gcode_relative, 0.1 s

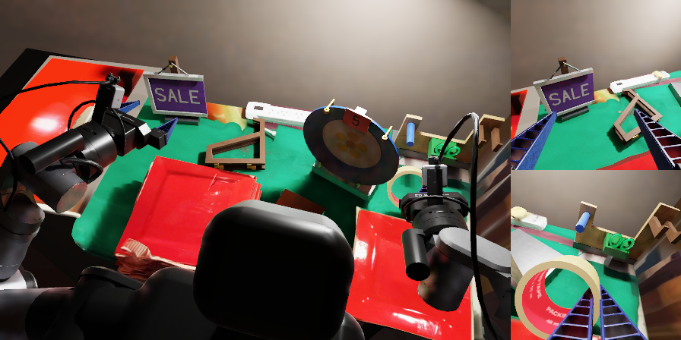R 450 -302 122, 90 -3 -44, 10 -96 28, 10. L 437 313 215, 92 -27 -28, -28 -96 2, 103. Camera -76 -40 843, 55 13 -83, 24 -97 0

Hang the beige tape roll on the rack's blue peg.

T1 G91 G1 X10.4 Y1.9 Z2.9 A-0.3 B-3.8 C-0.1 S0.0
